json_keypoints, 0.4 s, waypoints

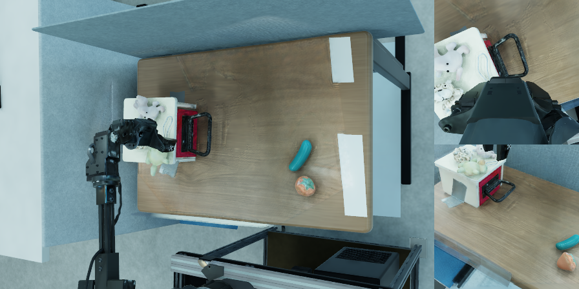R 356 85 163, 0 0 -100, -34 -94 0, 45. Camera 380 -479 913, -3 50 -87, 5 -86 -50
{"arm": {"points": [356.1, 84.9, 283.5, 367.5, 115.4, 163.5, 345.2, 54.1, 163.5]}}

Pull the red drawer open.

{"arm": {"points": [366.7, 42.0, 220.5, 373.4, 74.9, 100.7, 361.2, 10.4, 100.3]}}
